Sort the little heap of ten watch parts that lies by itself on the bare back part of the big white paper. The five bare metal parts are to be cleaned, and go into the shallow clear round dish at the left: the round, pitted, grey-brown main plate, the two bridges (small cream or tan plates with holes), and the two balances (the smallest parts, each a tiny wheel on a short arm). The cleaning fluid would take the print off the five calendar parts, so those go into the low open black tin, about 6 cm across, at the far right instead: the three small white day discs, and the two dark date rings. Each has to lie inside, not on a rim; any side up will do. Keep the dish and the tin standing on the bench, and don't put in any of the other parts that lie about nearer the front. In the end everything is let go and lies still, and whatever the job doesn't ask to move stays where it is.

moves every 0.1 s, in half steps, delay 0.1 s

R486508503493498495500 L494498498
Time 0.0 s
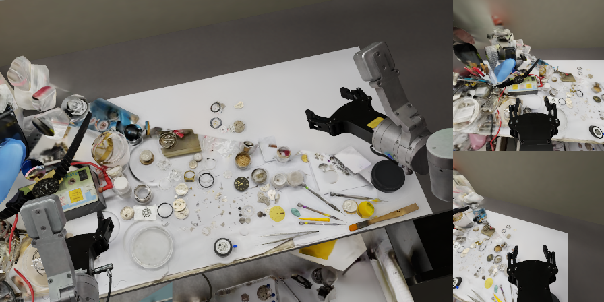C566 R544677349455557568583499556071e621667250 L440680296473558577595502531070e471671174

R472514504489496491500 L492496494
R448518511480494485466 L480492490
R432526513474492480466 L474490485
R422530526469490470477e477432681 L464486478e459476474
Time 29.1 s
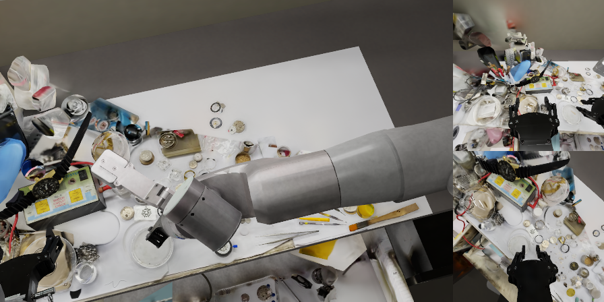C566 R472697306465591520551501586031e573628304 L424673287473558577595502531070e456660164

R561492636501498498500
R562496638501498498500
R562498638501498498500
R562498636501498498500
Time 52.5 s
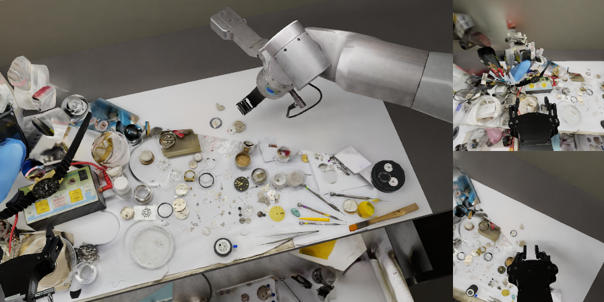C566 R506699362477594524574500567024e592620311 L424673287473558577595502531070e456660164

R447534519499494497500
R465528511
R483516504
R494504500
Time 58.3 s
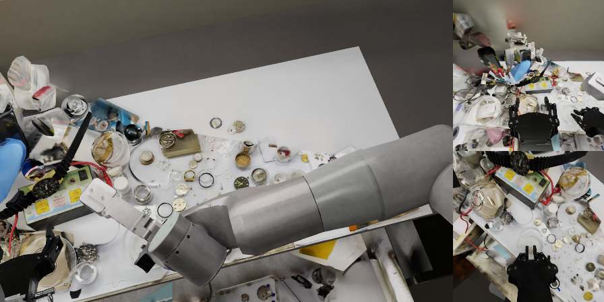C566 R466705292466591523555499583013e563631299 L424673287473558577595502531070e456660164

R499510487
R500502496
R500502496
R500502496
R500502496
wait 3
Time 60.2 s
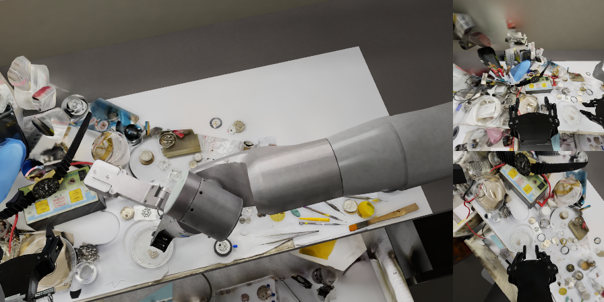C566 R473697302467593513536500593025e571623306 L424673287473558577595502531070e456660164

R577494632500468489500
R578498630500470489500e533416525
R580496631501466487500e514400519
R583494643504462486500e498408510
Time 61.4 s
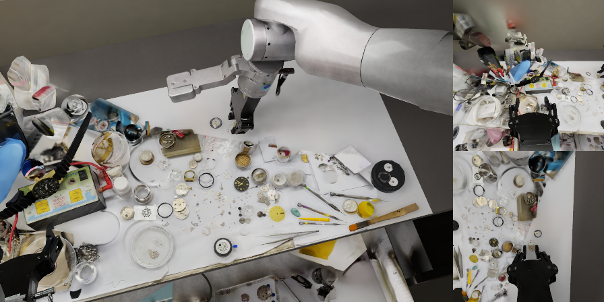C566 R504704352480598497483500598025e574606311 L424673287473558577595502531070e456660164

hold
hold
R496508498
R493514497
R491522496
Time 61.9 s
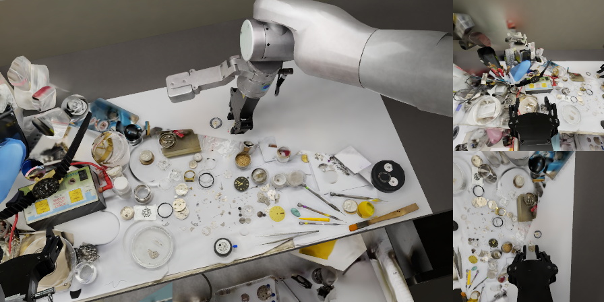C566 R504706352479598497483500598025e573607310 L424673287473558577595502531070e456660164

R490526498
R494526498
R495522496
R499516497
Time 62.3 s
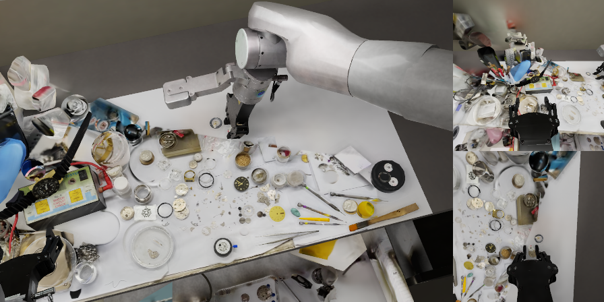C566 R502710352479598497482500598025e571610309 L424673287473558577595502531070e456660164

R498510499
R502508501
R503508499
R503508497
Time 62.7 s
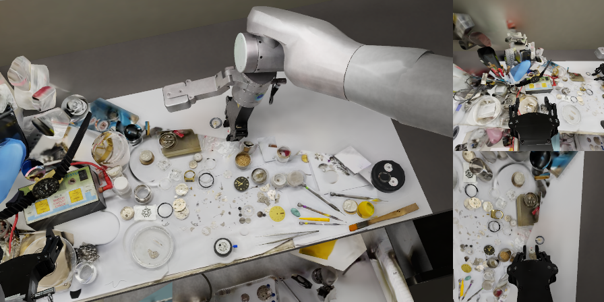C566 R502712352479598497482500598025e570612309 L424673287473558577595502531070e456660164

R504510495
R504512495500500500475
R504514495498500499475
R505510493498500499487
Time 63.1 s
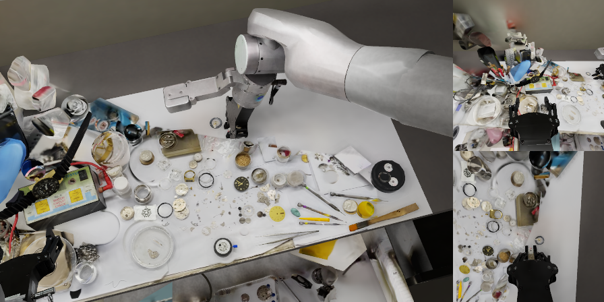C566 R502712352479598497482499598015e570612309 L424673287473558577595502531070e456660164

R504510495498500499487
R502500496498500499487
R500490500
R504474500
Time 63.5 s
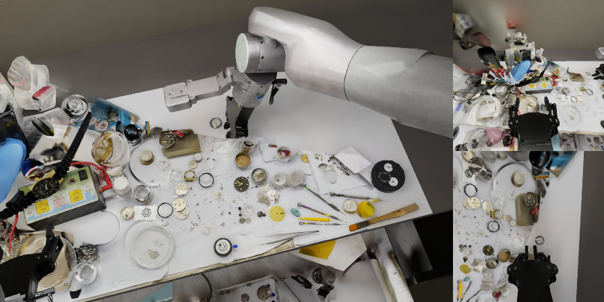C566 R502712352479598496482500598015e571611309 L424673287473558577595502531070e456660164

R506462502
R517454505e541472517
R524452506e549472518
R519462501
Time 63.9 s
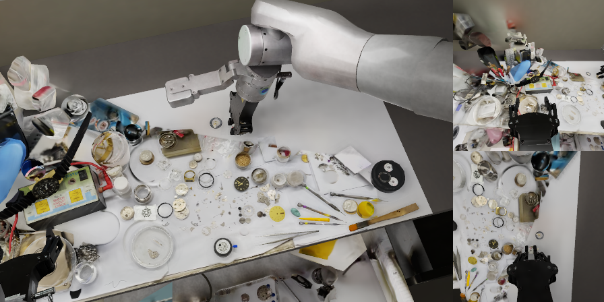C566 R505706351480598496482500598015e574608311 L424673287473558577595502531070e456660164

R514474504
R506486502
R501492503
R499496502
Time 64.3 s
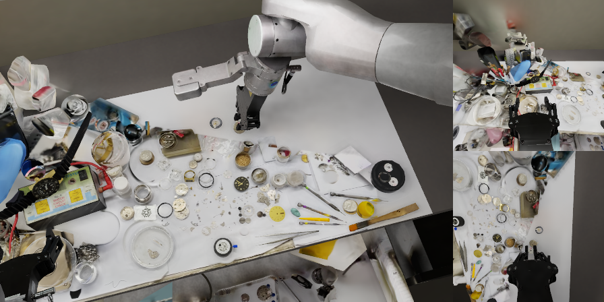C566 R507702352480598496482500598015e579605312 L424673287473558577595502531070e456660164

R499496502
R499496502
hold
hold
hold
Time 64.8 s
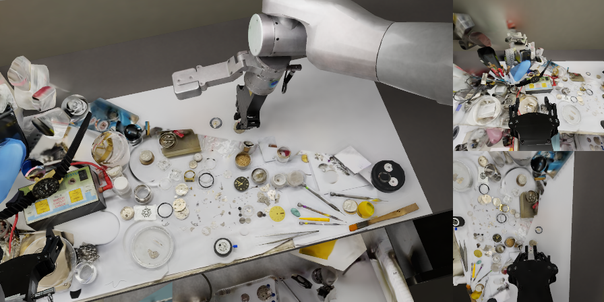C566 R507701352479598496482500598015e580604312 L424673287473558577595502531070e456660164

hold
R515488495500502500490
R527478492500504500490
R558474485500514500490
R581476477500522500490
R611486468500528500490
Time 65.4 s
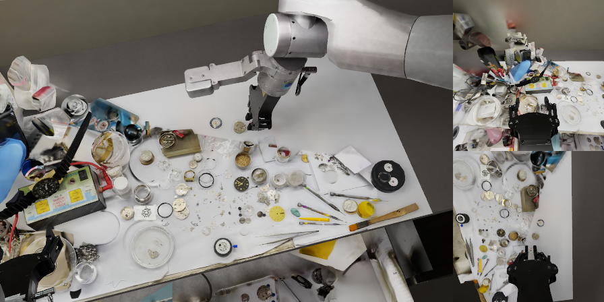C566 R517697348480598498492500600015e594601313 L424673287473558577595502531070e456660164

R625494461499532502490
R633500456497534501490
R633502456497534501490
R633502456498534499490
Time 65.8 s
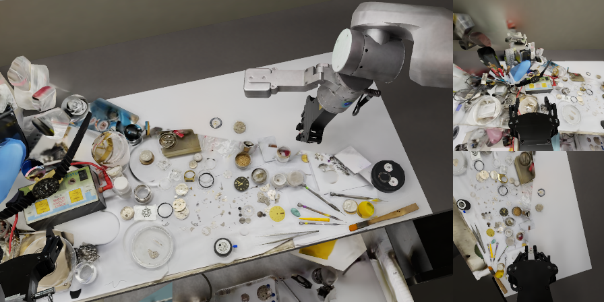C566 R539696342479598503513499599015e618600310 L424673287473558577595502531070e456660164

R633502456498534499490
R631508455497534501490
R631514457497534501490
R610530464498530499490
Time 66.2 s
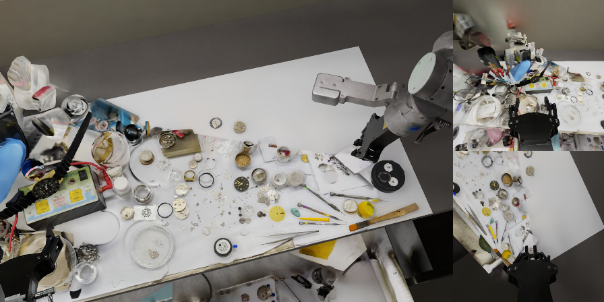C566 R565697334480598508536500593015e641601298 L424673287473558577595502531070e456660164

R588546470500526500490
R558548474498514499490
R539542479
R515522489
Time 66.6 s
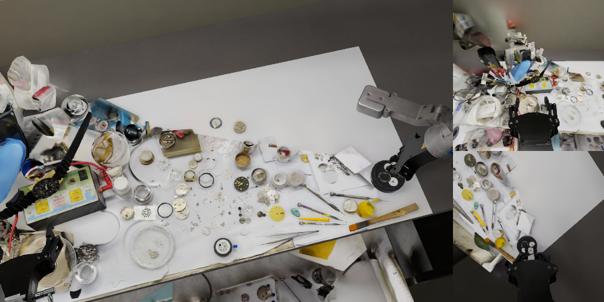C566 R579704329482598511548499587015e652602288 L424673287473558577595502531070e456660164

R509510493
R503504499
R501504498
R501504498
R501504498
hold
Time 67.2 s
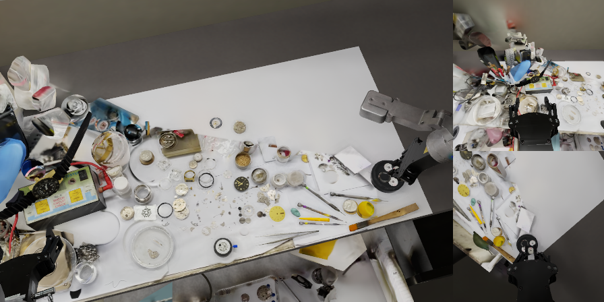C566 R581706328482598510549500587015e652602287 L424673287473558577595502531070e456660164

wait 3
R500500500500500500521
R500500500500500500521
R492484503500502500517
R484468506
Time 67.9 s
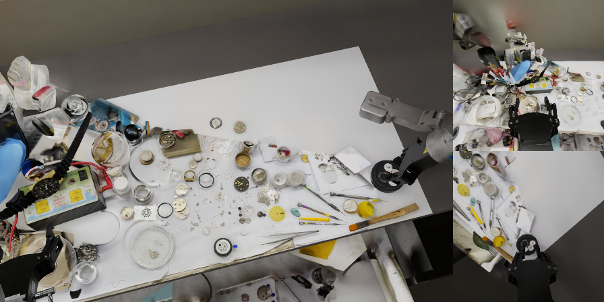C566 R581706328482598510549500587032e651602288 L424673287473558577595502531070e456660164

R451452519502504501500
R426446528502508501500
R394462541504510502500
R376480548504512502500
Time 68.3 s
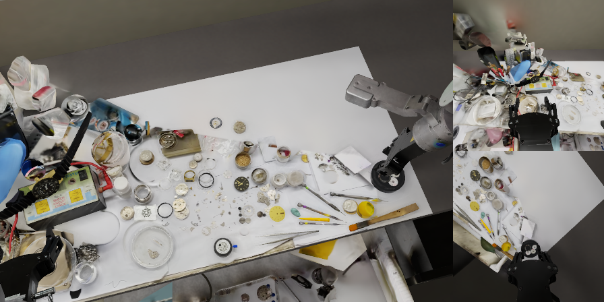C566 R571698331483598510555501584034e646602293 L424673287473558577595502531070e456660164

R364492545502512501500
R364496545502512501500
R364496545502512501500
R364496545502512501500
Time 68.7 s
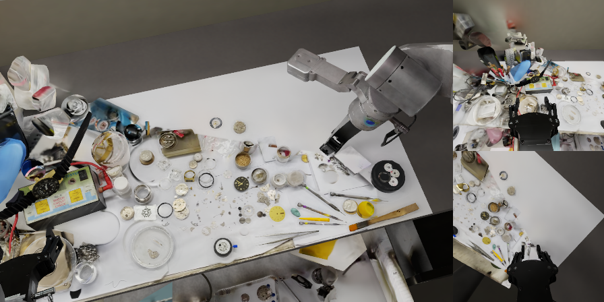C566 R543697342485598513565500576034e622604308 L424673287473558577595502531070e456660164

R362498546502512501500
R364502545502512501500
R385516537502512501500
R407532526502510501500e400544495
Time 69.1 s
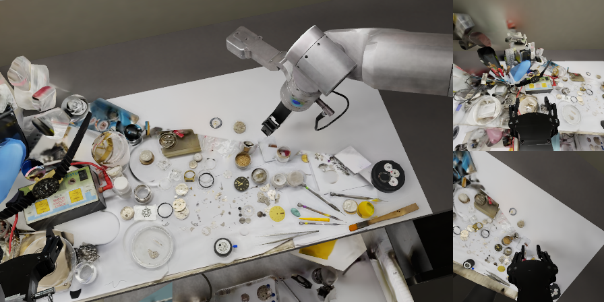C566 R521698350486598514571500570034e600607313 L424673287473558577595502531070e456660164

R440538514e432542491
R461538501
R485520500
R496506498
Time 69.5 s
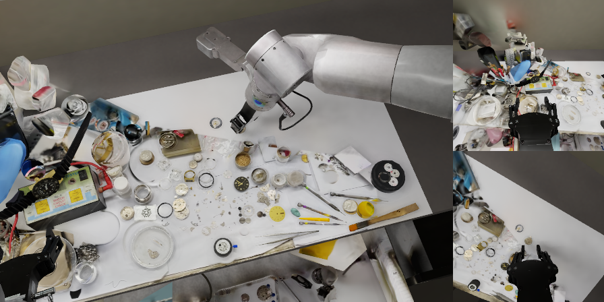C566 R510704353486598516573500568034e587613313 L424673287473558577595502531070e456660164

hold
hold
R496506500
R493514501
R490522502
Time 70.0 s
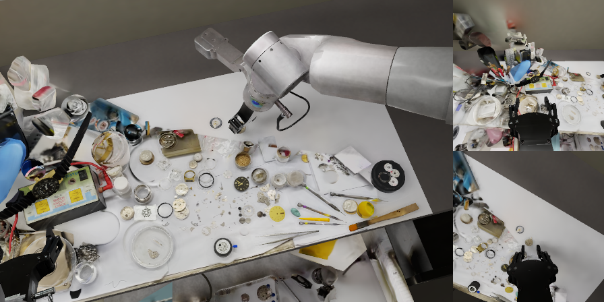C566 R509705354486598516573500568034e585614312 L424673287473558577595502531070e456660164

R490526504
R492524503
R493520501
R497514501
